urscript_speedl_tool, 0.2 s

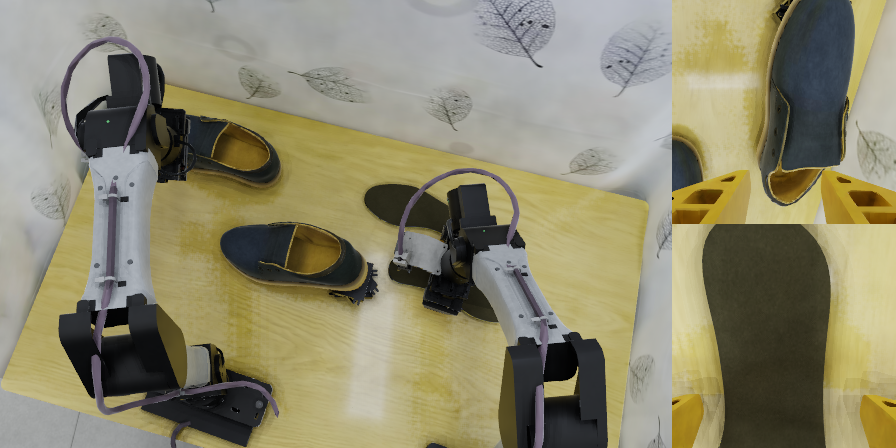R 178 1028 222, -13 99 6, 30 -2 96, 79. L -244 863 376, -3 95 32, 5 -32 95, 35. Camera 1051, 0 96 29, 100 0 0

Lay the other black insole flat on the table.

speedl(in_tool([-0.001, -0.002, 0.004, 0.01, -0.01, 0.00]), a=5) # right
rq_move(38) # right
speedl(in_tool([0.000, 0.000, 0.000, 0.00, 0.00, 0.00]), a=5) # left
rq_move(158) # left
